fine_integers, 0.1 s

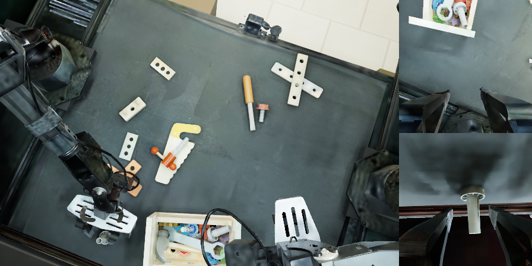R 349 -165 36, 64 0 -77, 0 100 0, 44. L 176 197 215, -7 2 -100, -87 -49 5, 42. Camera 153 18 779, -17 -7 -98, -35 94 0
34874,-16519,3576,13,24488,-20,4431,17552,19672,21528,26992,-15729,-1087,4164

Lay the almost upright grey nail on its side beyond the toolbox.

33246,-16490,6897,-13,24408,73,4585,19462,16653,21919,27498,-14877,-1935,3926
